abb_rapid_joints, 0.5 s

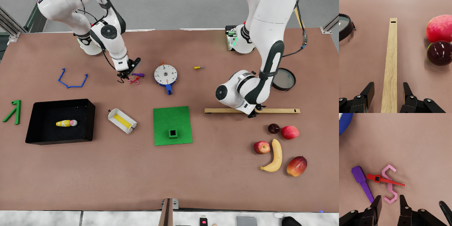R joints 42 1 5 -160 0 160 -11, 254 -248 58, 0 -1 -100, 85 -52 0, 33. L joints -38 30 16 -124 45 123 -146, 482 521 46, -2 76 -65, 100 -1 -3, 51. Camera 819 26 939, -33 -2 -94, 0 100 -2
T_ROB_R: MoveAbsJ [41.9,0.8,4.6,-159.8,-0.3,160.5,-10.6], vmax, fine, tool0;
T_ROB_R: g_MoveTo 33.5;
T_ROB_L: MoveAbsJ [-37.6,30.3,16.2,-124.2,45.3,122.6,-146.3], vmax, fine, tool0;
T_ROB_L: g_MoveTo 50.6;

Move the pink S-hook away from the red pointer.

T_ROB_R: MoveAbsJ [42.0,0.8,4.5,-159.8,-0.6,160.5,-10.6], vmax, fine, tool0;
T_ROB_R: g_MoveTo 33.8;
T_ROB_L: MoveAbsJ [-38.4,29.7,17.2,-125.0,47.3,123.4,-148.4], vmax, fine, tool0;
T_ROB_L: g_MoveTo 50.1;
